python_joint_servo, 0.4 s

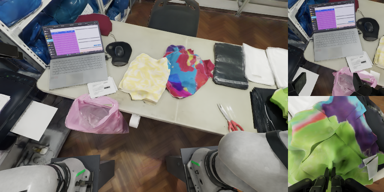R joints -42 28 -33 -101 17 123 -35, 209 -932 193, -2 1 -100, -73 -68 1, 9. L joints 8 -63 3 -162 -2 128 10, 355 373 414, 49 2 -87, -1 -100 -2, 89. Camera 71 -3 717, 41 -6 -91, -7 -100 3
right.servo_j([-0.728, 0.495, -0.580, -1.766, 0.299, 2.150, -0.611])
right.gripper.move(0.009)
left.servo_j([0.139, -1.099, 0.048, -2.831, -0.030, 2.237, 0.183])
left.gripper.move(0.089)

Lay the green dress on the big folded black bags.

right.servo_j([-0.759, 0.554, -0.552, -1.756, 0.342, 2.199, -0.647])
right.gripper.move(0.000)
